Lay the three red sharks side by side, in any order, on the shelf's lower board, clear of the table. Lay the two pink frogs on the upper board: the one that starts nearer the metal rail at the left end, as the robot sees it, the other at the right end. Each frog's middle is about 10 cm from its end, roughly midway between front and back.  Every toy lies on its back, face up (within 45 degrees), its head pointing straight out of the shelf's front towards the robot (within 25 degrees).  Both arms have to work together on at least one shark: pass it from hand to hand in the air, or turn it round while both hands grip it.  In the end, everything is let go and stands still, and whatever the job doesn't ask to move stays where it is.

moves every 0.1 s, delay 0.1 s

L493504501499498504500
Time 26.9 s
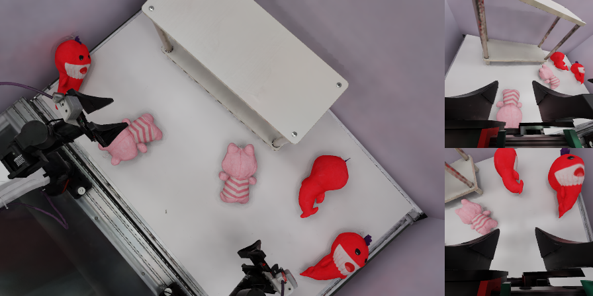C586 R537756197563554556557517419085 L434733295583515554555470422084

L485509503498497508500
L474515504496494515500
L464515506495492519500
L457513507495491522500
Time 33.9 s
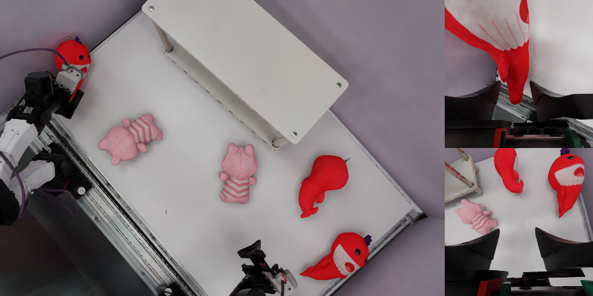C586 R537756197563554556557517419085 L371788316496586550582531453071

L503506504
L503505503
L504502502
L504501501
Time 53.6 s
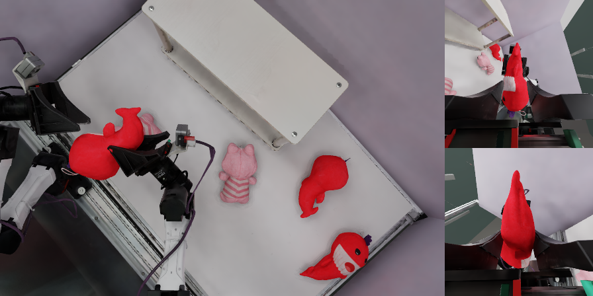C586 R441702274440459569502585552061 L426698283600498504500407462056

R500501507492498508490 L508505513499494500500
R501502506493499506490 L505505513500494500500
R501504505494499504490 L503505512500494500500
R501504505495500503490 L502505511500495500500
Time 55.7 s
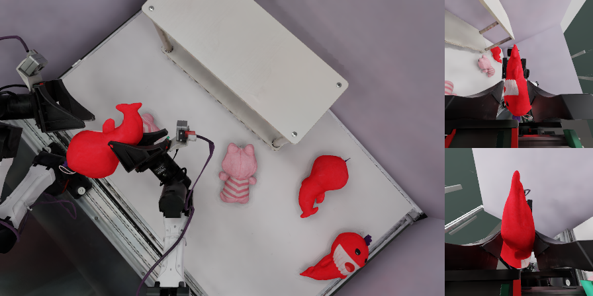C586 R441702276442460571495588546061 L428698285600498506500408462056

L501505506
L501505506
L501505505
L501504504
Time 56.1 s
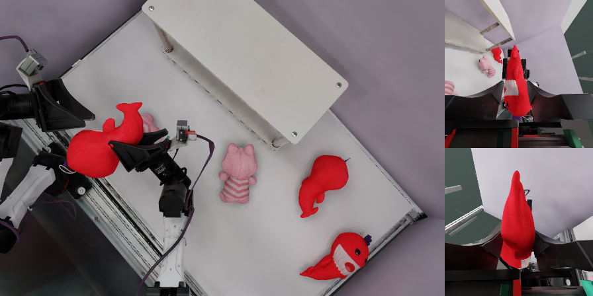C586 R441703276442460571495589546060 L428698286600498508501408462056

L501503502
L500502501
hold
hold
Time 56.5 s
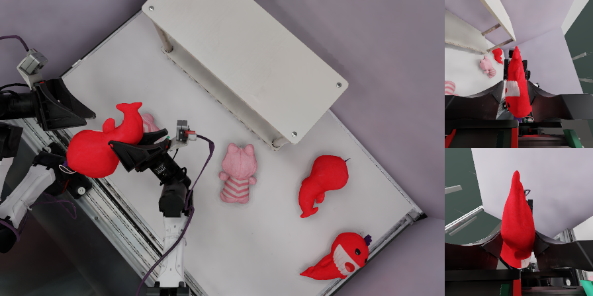C586 R441702276442460571495589546060 L428699287600498509502407462056

L511499501500498502500
L522496501500496504500
L533495502500497504500
L536493506502495502500
L524494510503494500500
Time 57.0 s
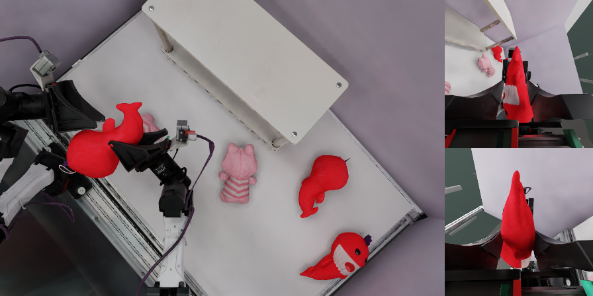C586 R441702276442460571495589546060 L437699285600502506504407464056

L522494512503493499500
L520490511504494498500
L521486508505496497500
L516483504507498496500
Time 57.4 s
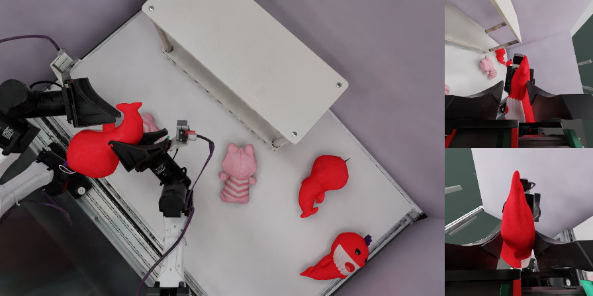C586 R441703276442460571495589546060 L445703288599507509510405469056

L512480505507497495500
R499500498 L510481503507498495500
R498500498 L511481501506499495500
R498500498 L511482501506500495500
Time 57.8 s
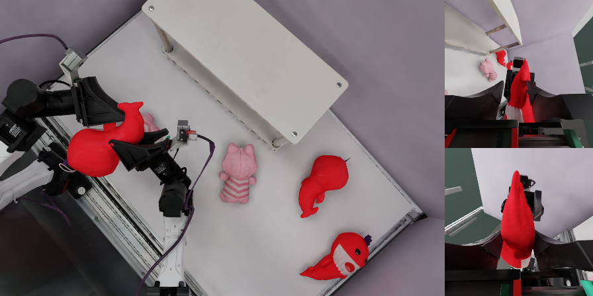C586 R442703277443460572495589546060 L448703290599507512510406467056

R498500498 L510483500505500495500
R497501497 L507483499505501495500
R496501496500497498490 L508484498504501496500
R495501495500497498490 L509484498504501496500
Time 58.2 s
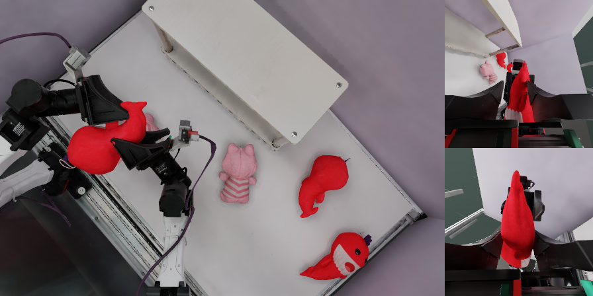C586 R443702277445459573495589546060 L451702290599506513510406466056

R495501495500496498490 L507484497504501496500
R494501494501496498490 L504485498504501496500
R495499494502497498490 L501486498503501496500
R496499495502497498490 L500485498504500496500
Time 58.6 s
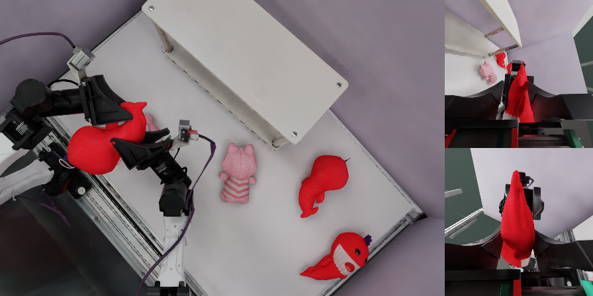C586 R442703277444460573495589544060 L452702290599506512510406466056

R496499495502498498490 L500485498504500496500
R496498495502498498490 L500485498504500496500
R496498495502498498490 L500485499504501496500
R496498495502498499490 L500485499504501496500
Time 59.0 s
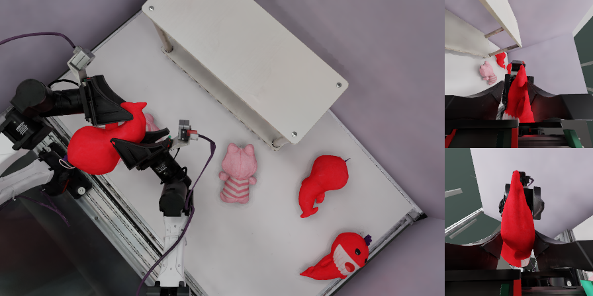C586 R442703277444461572495589544060 L453702290599506512510407466056

R496498495502498499490 L500485499503501496500
R496498495502498499490 L499486498503501496500
R497498495502498498490 L499486498503501496500
R497498495502498498490 L499486498503501496500
R498498496 L499486498503501496500
R498498496 L499486498503501496500
R498498496 L499486498503501496500
R499497497 L499487498503501497500
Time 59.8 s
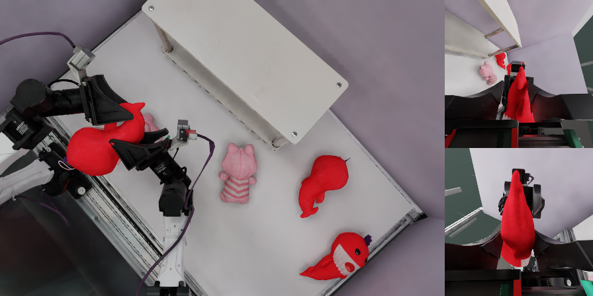C586 R442703277443461572495589544060 L453701290599505512509407465056

R499497497 L499489498502500497500
R499497497 L500493498
R499497497 L500497499
R499497497 L499498499
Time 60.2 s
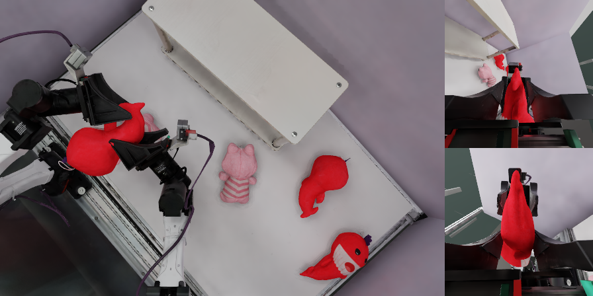C586 R441703277442461572495589544060 L453699290599503512507407463056

R499497497 L499499498
R500497497 L499499498
R500497498 L499499498
R500497498 L499499498
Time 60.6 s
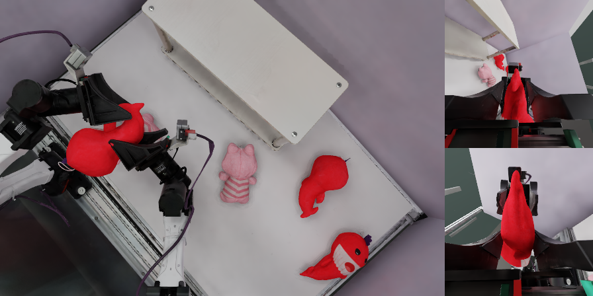C586 R441703276442461571495589544060 L453699290599503512507407463056

R500497498 L499499498
R500497499
R501497499 L499499498500501500460
R501497499 L499499499500501500460
R501497499 L500500499500500500460
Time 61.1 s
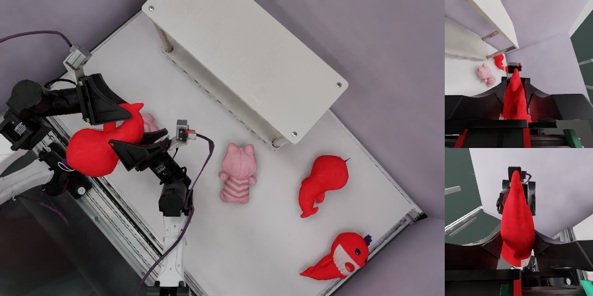C586 R441703276442461571495589545060 L453699290599502512507407463026

R501497499 L500500500500500500474
R501497499 L500500500500500500475
R500497499 L500500500500500500476
R501497499 L500500500500500500476
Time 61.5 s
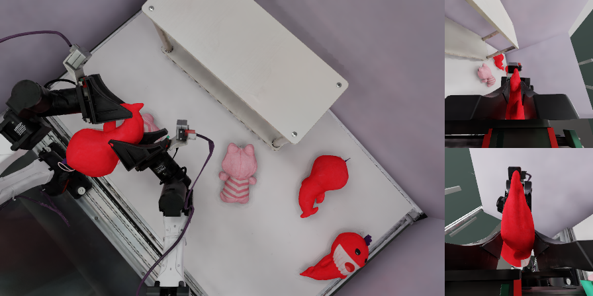C586 R441703276442461571495589545060 L452698290599502512506407463023

R501497499
R501497499
R500498499
R500498499
R501498499
R501498499
R501498499
R501498499
R501498499
R500498499
R500498499
R500498499
R500498499
R500498499
R500498499
R501498499
R500498499
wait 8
R500499499500500500525
R500499499500500500525
R500499499500500500524
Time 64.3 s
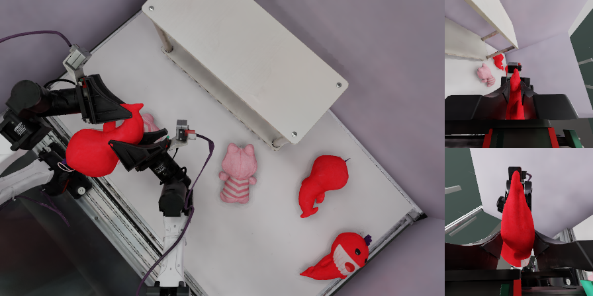C586 R441703276442460571495589546081 L452698290599502512506407463023

hold
R500502501
R500502501
R500502501
R507507493
R514512485
R521518476
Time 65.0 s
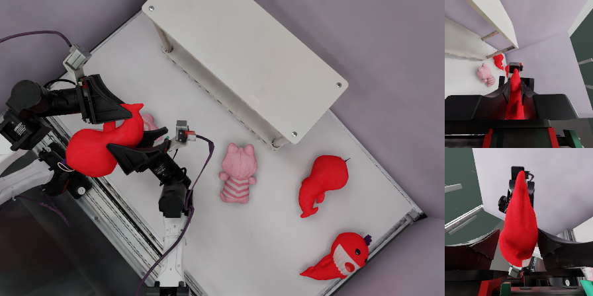C586 R441703275441459570495588547084 L452698290599502512506407463023

R526523470
R531523469 L501508504505499504490
R531523467 L503514507510498507490
R529523465499499500500 L505523512515497511490
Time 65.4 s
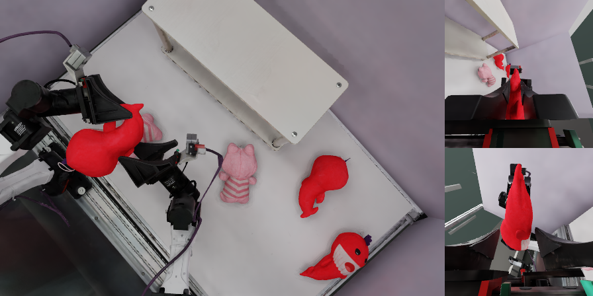C586 R449709267442461572496589546084 L453700290599504512508408461023

R528523464 L508527516519495514490
R529524465497499496500 L509528518522495515490
R530526466495499492500 L510528519523494515490
R523523474494499492500 L507521516519495512490
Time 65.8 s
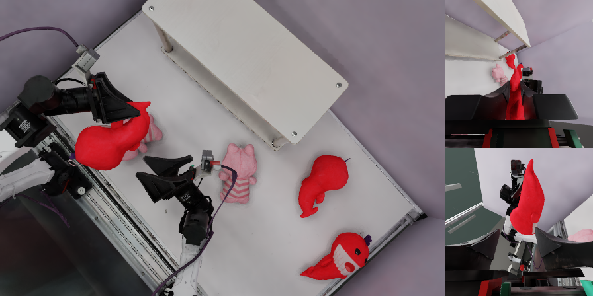C586 R458714257442464573499590544084 L456708293598515516521418447023

R522526477493500489500 L507521518520495512490
R521533481490500487500 L508522519522495513490
R523542485486501485500 L511523521524495514490
R526545488484502484500 L512526522525494516490
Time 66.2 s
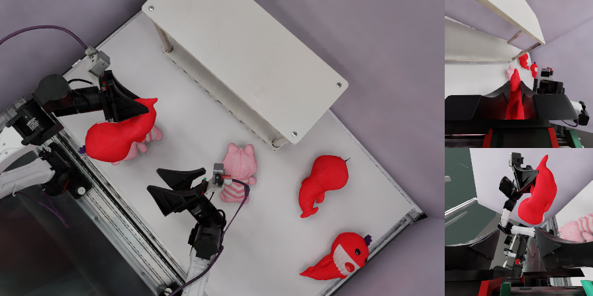C586 R465717250439472574511590543084 L458716297594524522533432435023

R524545491484502484500 L512526524525494516490
R520547492483501485500 L511524526526493516490
R518547493483501487500 L510523527526493516490
R519547493483501488500 L510521527527493516490
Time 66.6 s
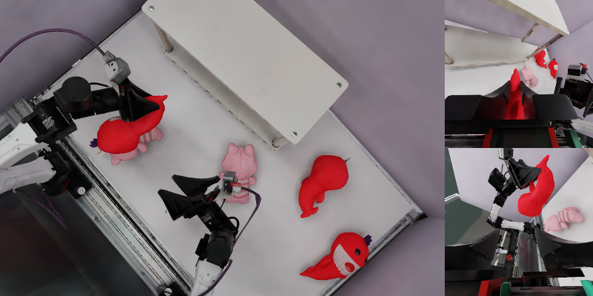C586 R471723248439488578528589535084 L463727301589535531545453424023

R519543493484501488500 L511519527527494516490
R520539493486501488500 L511517528527494516490
R520533494488500488500 L512514529527494515490
R520531493489500488500 L513512529528493514490
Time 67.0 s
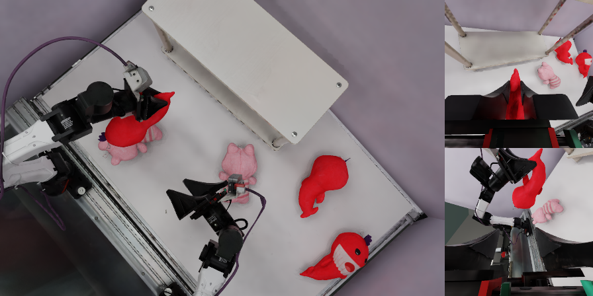C586 R476731247440504580540588525084 L466737306580545540553480418023

R520531492488500489500 L513509529528493513490
R519531490488500489500 L514508530528493513490
R519531488488499489500 L514508530528493513490
R520531487488499488500 L514508531527493514490
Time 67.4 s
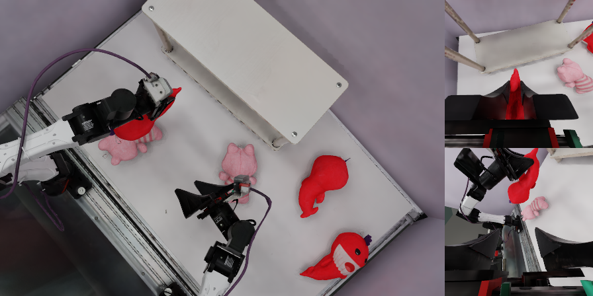C586 R481736246443517580551584519084 L469746311570548552556508418023

R522531487488499487500 L515506530527493514490
R524533486487499487500 L515504530527493513490
R526537485485499487500 L515503531527493513490
R527542484483499487500 L515503530527492513490
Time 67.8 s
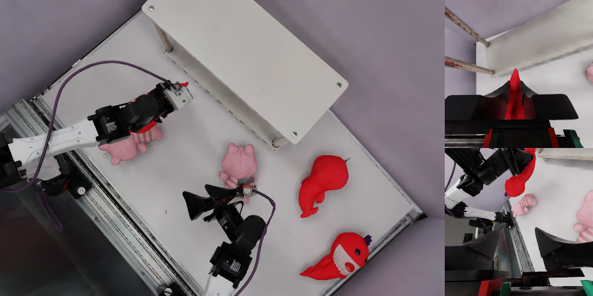C586 R488738244446529579565575516084 L474754317560548564554535423023

R528546483481499487500 L517502532526492514490
R528546481480498487500 L519501532526491514490
R529544480481497487500 L522498536525490514490
R530541479481497487500 L523496538524489514490
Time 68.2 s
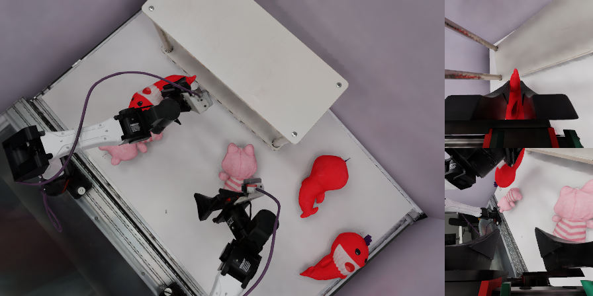C586 R496745241453547575577564508084 L480760324549543575547559435023

R529540478481497488500 L524493542523489515490
R527539477481497488500 L524491543522489515490
R520533480484497492500 L517489535518490511490
R518531481485497494500 L514489535515490510490
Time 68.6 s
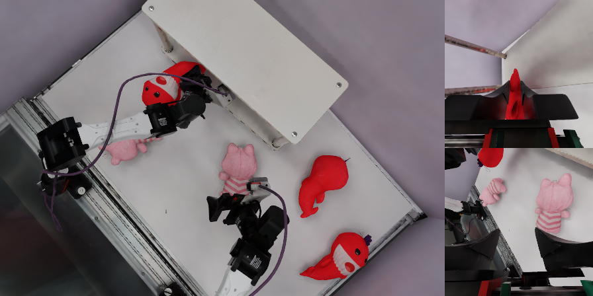C586 R504751238461562568586550504084 L490763334538535585540577450023

R518530482485497495500 L513489537513490510490
R520529484486497495500 L517488542513490510490
R521531484485497494500 L513493547511491510490
R521531483485498494500 L506498551508490511490
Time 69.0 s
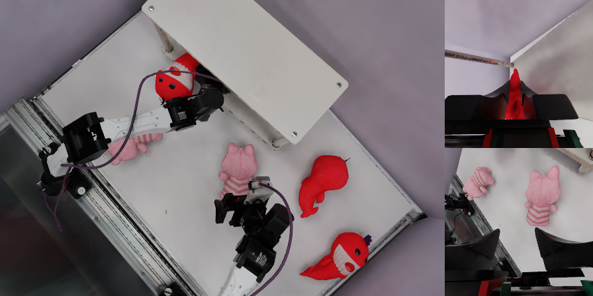C586 R510755235466571562591541503084 L499760343533527590537584461023

R518529483486498495500 L501500546505491510490
R518530484486498496500 L498498548504492508490
R517530485486498496500 L495499545502494507490
R515529487487498497500 L493500540501495506490
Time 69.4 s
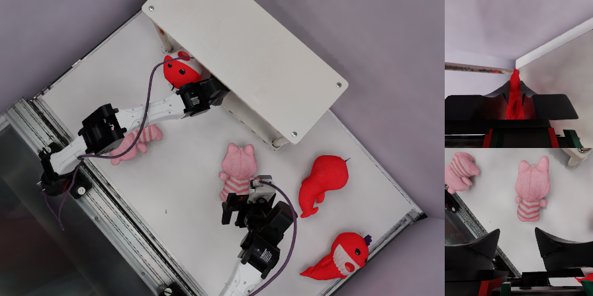C586 R515759233472578555595532503084 L503760356527524593534588467023

R512532489487499498500 L495507534500497505490
R509532490488499499500 L498513527500498505490
R508531493490499500500 L502515521500499504490
R505528493491500501500 L502514516499499503490
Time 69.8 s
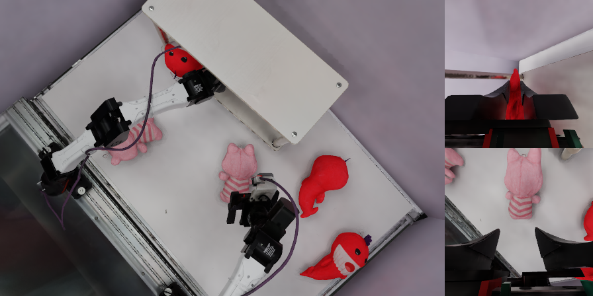C586 R519763232477584550597525502084 L504761364524524594533589469023

R502526496493500503500 L499512514
R499525498494501504500 L497507513
R497526500495501504500 L496504514
R496528501495500505500 L496504514
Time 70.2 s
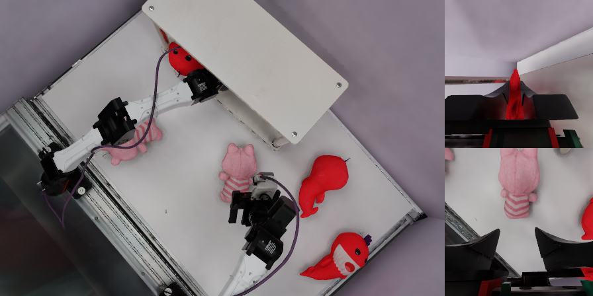C586 R521765232479585548597523502084 L506764365524525594532589468023

R493529501495500506500 L496507514
R490532500494500507500 L496509514
R490531499494501507500 L496508512
R490529497493501507500 L494506511
